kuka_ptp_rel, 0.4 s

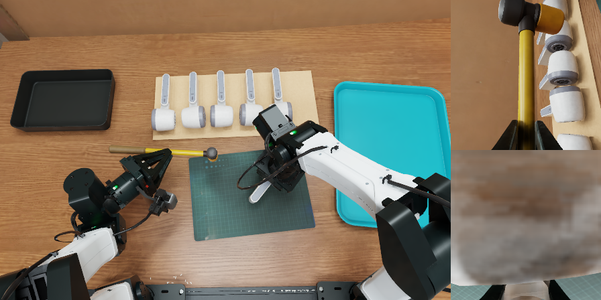R joints 32 105 66 -47 -7 71, 276 -58 42, 0 14 -99, -63 -77 -11, 21. L joints 15 82 12 51 60 99, 303 182 142, 69 -70 -15, -20 2 -98, 13. Camera 65 39 801, 35 2 -94, -1 -100 -2

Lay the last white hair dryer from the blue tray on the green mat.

R: PTP_REL {A1 0.34, A2 1.95, A3 0.48, A4 0.21, A5 -0.02, A6 0.81}
R: GRIP(0.0)
L: GRIP(0.0)
